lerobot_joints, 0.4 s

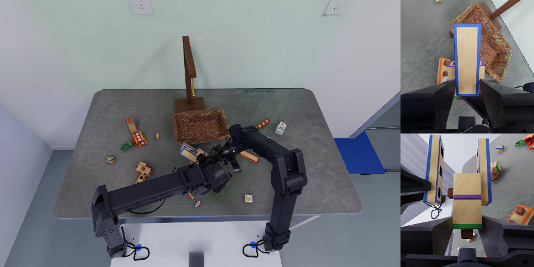R joints 16 115 81 -59 -66 130, 302 -46 150, -29 90 -33, 78 2 -63, 31. L joints -68 100 89 -56 -47 68, 274 -14 206, 75 3 -66, 55 -59 59, 31. Camera -92 -8 955, 56 -2 -83, -3 -100 1
{"right_j1.pos": 16.0, "right_j2.pos": 114.9, "right_j3.pos": 81.4, "right_j4.pos": -59.0, "right_j5.pos": -66.3, "right_j6.pos": 129.6, "right_grip.pos": 36, "left_j1.pos": -68.2, "left_j2.pos": 100.0, "left_j3.pos": 89.5, "left_j4.pos": -55.7, "left_j5.pos": -46.8, "left_j6.pos": 67.9, "left_grip.pos": 35}

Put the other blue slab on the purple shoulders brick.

{"right_j1.pos": 16.1, "right_j2.pos": 115.0, "right_j3.pos": 81.7, "right_j4.pos": -59.7, "right_j5.pos": -69.2, "right_j6.pos": 129.7, "right_grip.pos": 1, "left_j1.pos": -68.2, "left_j2.pos": 100.0, "left_j3.pos": 89.5, "left_j4.pos": -55.7, "left_j5.pos": -47.1, "left_j6.pos": 67.9, "left_grip.pos": 0}
